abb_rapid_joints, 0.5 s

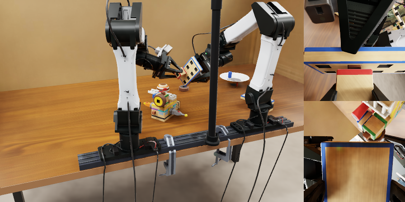R joints 6 84 49 -53 -73 46, 211 -62 181, -11 95 -28, -69 -28 -67, 63. L joints -22 89 58 -43 66 19, 210 -8 192, -25 -89 -38, -66 -13 74, 31. Camera -722 420 517, 87 -30 -40, -33 -95 -1
T_ROB_R: MoveAbsJ [5.8,84.2,48.8,-52.9,-73.0,45.9], vmax, fine, tool0;
T_ROB_R: g_MoveTo 63.3;
T_ROB_L: MoveAbsJ [-21.6,88.6,58.5,-43.2,66.0,18.7], vmax, fine, tool0;
T_ROB_L: g_MoveTo 31.0;

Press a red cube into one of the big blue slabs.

T_ROB_R: MoveAbsJ [7.4,84.0,48.1,-52.6,-73.1,46.7], vmax, fine, tool0;
T_ROB_R: g_MoveTo 22.7;
T_ROB_L: MoveAbsJ [-22.5,91.2,61.9,-45.1,68.7,22.6], vmax, fine, tool0;
T_ROB_L: g_MoveTo 0.0;
